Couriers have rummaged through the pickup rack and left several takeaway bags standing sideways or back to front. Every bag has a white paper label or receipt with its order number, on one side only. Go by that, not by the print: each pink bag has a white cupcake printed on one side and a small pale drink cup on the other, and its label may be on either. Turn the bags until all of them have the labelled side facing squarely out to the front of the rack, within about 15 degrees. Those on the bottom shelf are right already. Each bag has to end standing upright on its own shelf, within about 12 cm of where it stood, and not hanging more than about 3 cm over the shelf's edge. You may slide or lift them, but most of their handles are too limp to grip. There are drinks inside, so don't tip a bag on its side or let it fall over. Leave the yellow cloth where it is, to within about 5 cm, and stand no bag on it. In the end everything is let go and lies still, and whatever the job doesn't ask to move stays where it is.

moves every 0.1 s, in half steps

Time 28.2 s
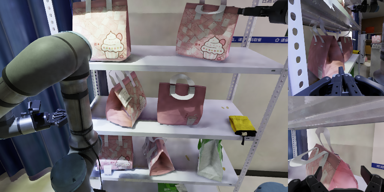C529 R600504444455500589589500545088 L423612415591500541541500409000

R470500538500488500500 L546494498500506500500
R469500540500488500500 L548494498
R474500531500490500500 L540494499
R474500531500490500500 L540496499500504500500
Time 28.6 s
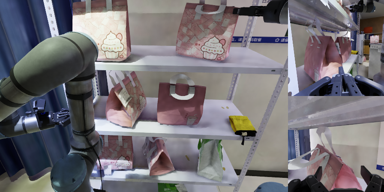C529 R597504449451500587587500549088 L428611415592500540540500408000

R474500533500488500500 L542496501500506498500
R472500536500486500500 L544496501500506498500
R470500538500486500500 L547494502500506500500
R478500531500488500500 L538496501
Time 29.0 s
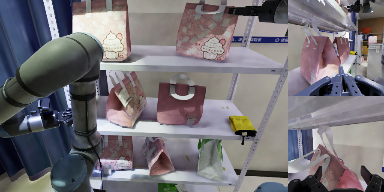C529 R593504453446500584584500554088 L433611415593500537537500407000

R473502525500488500500 L538496501
R468502522500490500500 L540496501500504500500
R474502515500492500500 L532496502
R470504504 L537496504
